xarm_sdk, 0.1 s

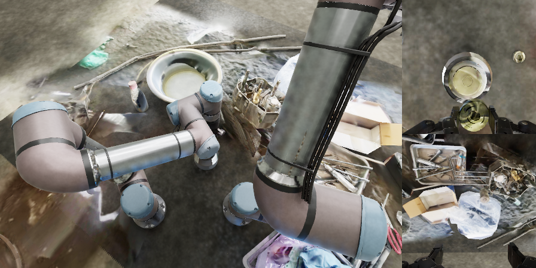R 274 -473 708, 39 -27 -88, 59 81 2, 87. L 286 -80 172, 0 0 -100, 60 80 0, 42. Camera -183 -49 1037, 48 1 -87, -2 -100 -2
right.set_servo_cartesian([274.2, -473.0, 708.3, 179.0, 28.2, 143.7])
right.set_gripper_position(845)
left.set_servo_cartesian([286.1, -80.2, 172.2, 180.0, -0.3, 143.1])
left.set_gripper_position(406)

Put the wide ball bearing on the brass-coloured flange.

right.set_gripper_position(846)
left.set_servo_cartesian([246.1, -63.2, 152.5, 180.0, -0.3, 132.4])
left.set_gripper_position(304)
